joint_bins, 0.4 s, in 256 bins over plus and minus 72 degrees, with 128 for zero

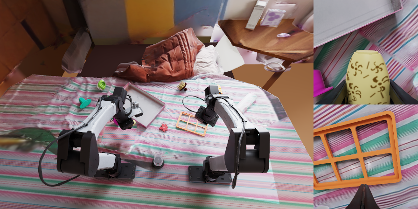R joints 2 78 51 -55 -5 34, 246 -205 83, 14 9 -99, -51 -85 -15, 0. L joints -6 74 48 -56 7 48, 220 183 84, 11 -15 -98, -82 -57 -1, 41. Camera -160 4 842, 56 4 -83, 4 -100 -2

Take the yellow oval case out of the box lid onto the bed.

102 140 132 128 123 97 0 128 135 112 150 128 128 65
